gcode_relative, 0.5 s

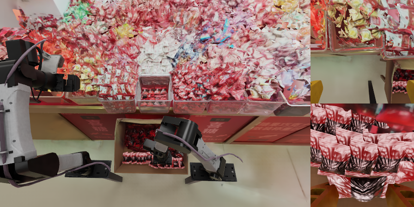R 62 -64 -144, -18 -3 -98, -2 -100 3, 48. L 276 343 328, 51 2 -86, -1 -100 -2, 94. Camera -92 -38 835, 49 2 -87, 2 -100 -1

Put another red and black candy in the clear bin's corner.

T1 G91 G1 X39.9 Y7.0 Z103.2 A5.1 B-9.1 C-0.2 S35.1
